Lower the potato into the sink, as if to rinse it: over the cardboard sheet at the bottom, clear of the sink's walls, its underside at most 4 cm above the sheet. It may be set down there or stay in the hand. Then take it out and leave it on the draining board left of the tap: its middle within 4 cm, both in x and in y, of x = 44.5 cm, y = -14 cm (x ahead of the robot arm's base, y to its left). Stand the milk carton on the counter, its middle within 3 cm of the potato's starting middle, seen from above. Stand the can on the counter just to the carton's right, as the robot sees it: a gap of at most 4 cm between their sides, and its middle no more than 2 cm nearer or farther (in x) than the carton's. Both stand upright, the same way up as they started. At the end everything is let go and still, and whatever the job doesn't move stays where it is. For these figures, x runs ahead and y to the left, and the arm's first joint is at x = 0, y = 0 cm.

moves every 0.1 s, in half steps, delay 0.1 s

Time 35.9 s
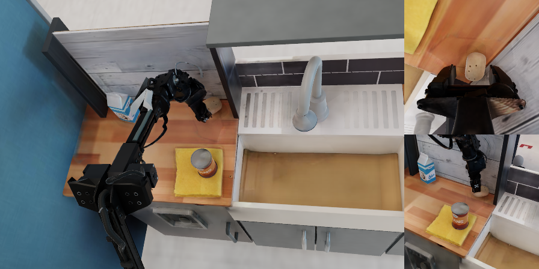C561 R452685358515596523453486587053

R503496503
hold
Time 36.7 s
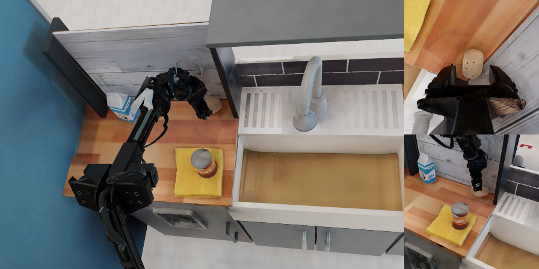C561 R453686360516595526453484587053

R510552508
R505544508
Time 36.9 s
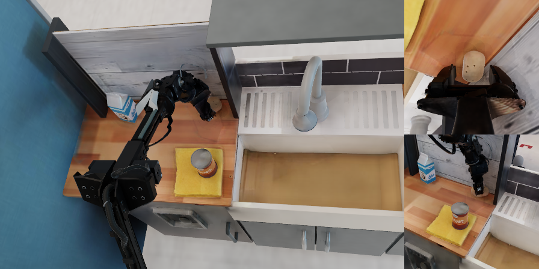C561 R454691360516595525453485587053

R504534506
R503516503497500501465
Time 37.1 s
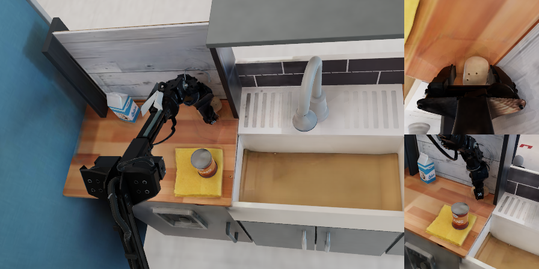C561 R454695361516596525453485587053

R502508501499500502465
R500504500500500500477
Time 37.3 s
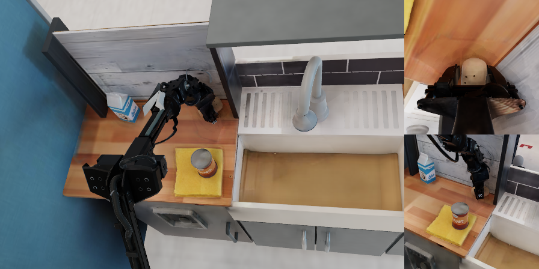C561 R455695361516596525453485587034

R499504497500500500485
R499504497497500501485
